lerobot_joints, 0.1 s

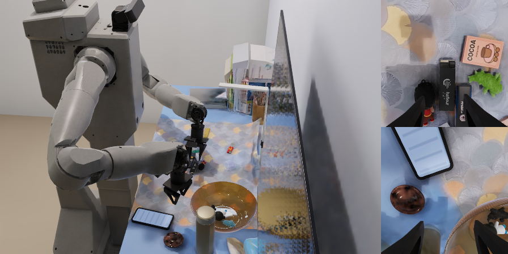R joints -50 -83 83 127 30 10 67, 340 -334 138, 1 0 -100, 51 86 0, 55. L joints 13 32 -45 -113 -39 41 82, 377 7 70, -5 -35 -94, -99 17 -1, 41. Camera 497 -1544 1304, -7 82 -56, 100 9 0
{"right_j1.pos": -50.1, "right_j2.pos": -83.0, "right_j3.pos": 82.7, "right_j4.pos": 127.0, "right_j5.pos": 29.8, "right_j6.pos": 9.9, "right_j7.pos": 66.9, "right_grip.pos": 61, "left_j1.pos": 12.7, "left_j2.pos": 31.9, "left_j3.pos": -45.1, "left_j4.pos": -113.0, "left_j5.pos": -38.8, "left_j6.pos": 40.7, "left_j7.pos": 82.1, "left_grip.pos": 46}

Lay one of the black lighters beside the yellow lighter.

{"right_j1.pos": -50.1, "right_j2.pos": -83.0, "right_j3.pos": 82.7, "right_j4.pos": 127.0, "right_j5.pos": 29.8, "right_j6.pos": 9.9, "right_j7.pos": 66.9, "right_grip.pos": 62, "left_j1.pos": 12.8, "left_j2.pos": 31.8, "left_j3.pos": -45.4, "left_j4.pos": -112.8, "left_j5.pos": -38.6, "left_j6.pos": 40.1, "left_j7.pos": 82.3, "left_grip.pos": 48}
